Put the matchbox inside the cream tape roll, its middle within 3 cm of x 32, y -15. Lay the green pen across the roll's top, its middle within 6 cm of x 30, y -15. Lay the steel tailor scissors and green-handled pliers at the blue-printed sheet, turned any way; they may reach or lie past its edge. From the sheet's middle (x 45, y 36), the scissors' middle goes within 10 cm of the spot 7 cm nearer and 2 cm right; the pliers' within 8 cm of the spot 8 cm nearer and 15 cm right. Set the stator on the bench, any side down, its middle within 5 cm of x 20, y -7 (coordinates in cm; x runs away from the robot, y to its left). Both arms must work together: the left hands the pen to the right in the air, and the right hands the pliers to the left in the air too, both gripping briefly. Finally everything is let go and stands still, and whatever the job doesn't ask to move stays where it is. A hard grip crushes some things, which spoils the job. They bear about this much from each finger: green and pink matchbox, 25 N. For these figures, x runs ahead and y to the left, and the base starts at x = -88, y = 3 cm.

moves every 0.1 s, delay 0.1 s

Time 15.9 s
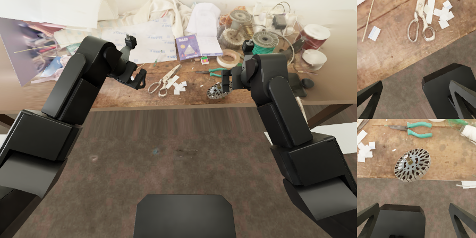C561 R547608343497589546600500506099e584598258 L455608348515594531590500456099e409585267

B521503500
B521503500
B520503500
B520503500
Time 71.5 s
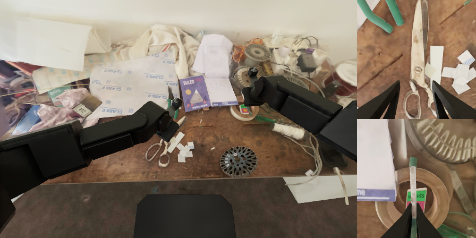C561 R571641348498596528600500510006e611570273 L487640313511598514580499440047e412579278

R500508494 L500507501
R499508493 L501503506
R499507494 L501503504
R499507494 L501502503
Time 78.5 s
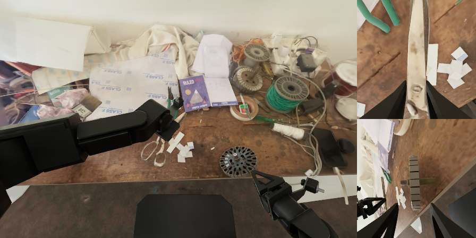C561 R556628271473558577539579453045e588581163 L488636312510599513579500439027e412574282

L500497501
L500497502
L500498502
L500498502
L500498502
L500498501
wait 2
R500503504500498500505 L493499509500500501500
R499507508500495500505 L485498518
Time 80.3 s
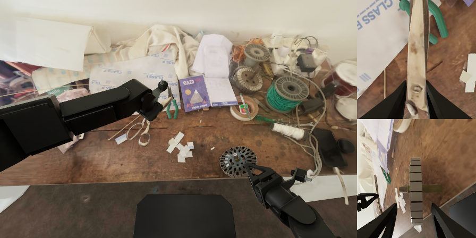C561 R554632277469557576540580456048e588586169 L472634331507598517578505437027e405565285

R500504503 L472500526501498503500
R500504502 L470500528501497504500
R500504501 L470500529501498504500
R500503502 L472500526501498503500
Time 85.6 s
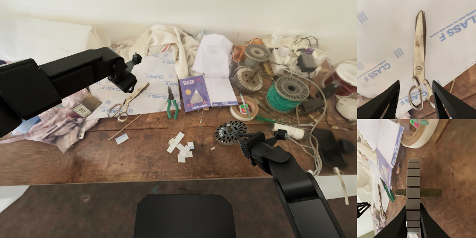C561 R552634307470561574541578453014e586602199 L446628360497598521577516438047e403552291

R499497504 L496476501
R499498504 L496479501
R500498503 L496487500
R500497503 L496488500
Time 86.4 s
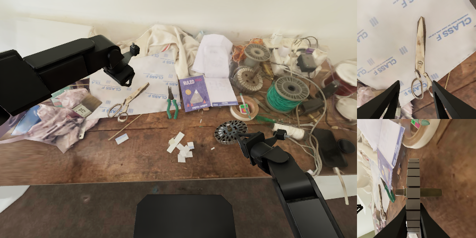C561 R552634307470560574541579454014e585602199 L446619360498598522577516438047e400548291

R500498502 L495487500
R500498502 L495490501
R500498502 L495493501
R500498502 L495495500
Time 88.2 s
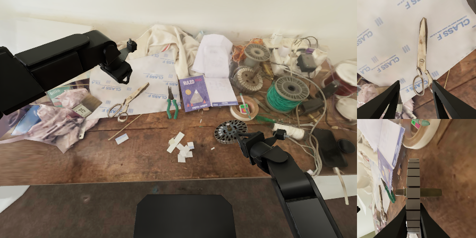C561 R552634308470559575541579454017e585602199 L445616360498597522577515439047e399547290

R500500499500499501527
R500502497498500501507
R501503497
R500501498
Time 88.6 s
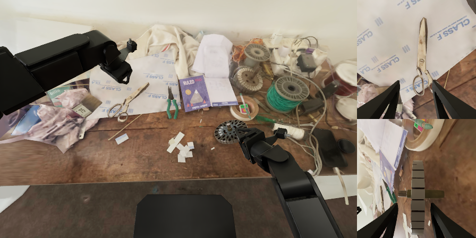C561 R552633309470558576541579455046e585603199 L445616360498597522578515439047e399547290

R500501498
R500501498
R500501498
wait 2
R503494492
R506489485
R510475474
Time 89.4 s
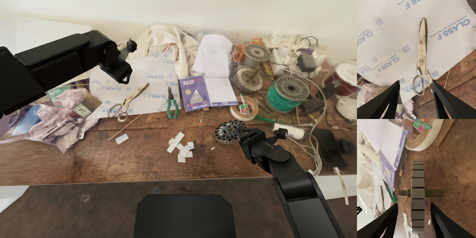C561 R552632308470558576540580455046e585602198 L445616360498597522578515439047e399547290

R513465468
R513449475
R508442484503499498500
R501458496504498499500
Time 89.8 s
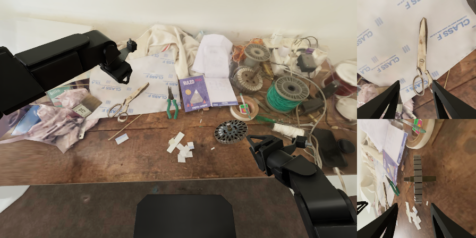C561 R556621297471561574539578451046e588598189 L445616360498597522578515439047e399547290

R500479500504499499500
R502497500e498500499
hold
R502499501
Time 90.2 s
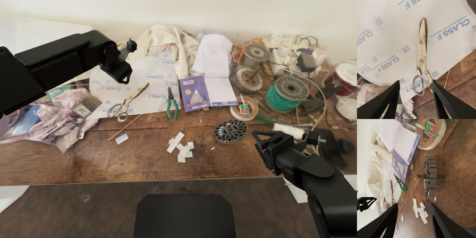C561 R556613296470558575540580455046e590597189 L445616360498597522578515439047e399547290

hold
hold
hold
hold
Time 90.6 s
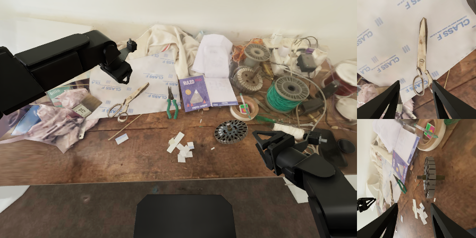C561 R557613296470558576541579455046e590597189 L445616360498597522578515439047e399547290

hold
hold
hold
hold
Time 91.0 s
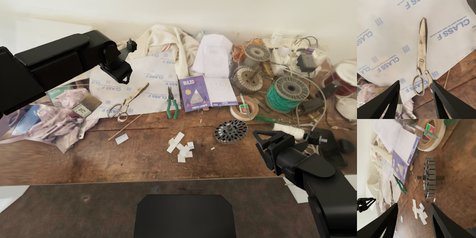C561 R557613296470558576541579455046e590597189 L445616360498597522578515439047e399547290

hold
hold
hold
hold
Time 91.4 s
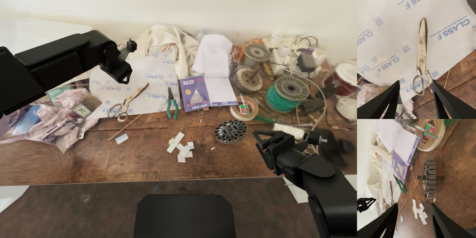C561 R557613296470558576541579455046e590597189 L445616360498597522578515439047e399547290

done
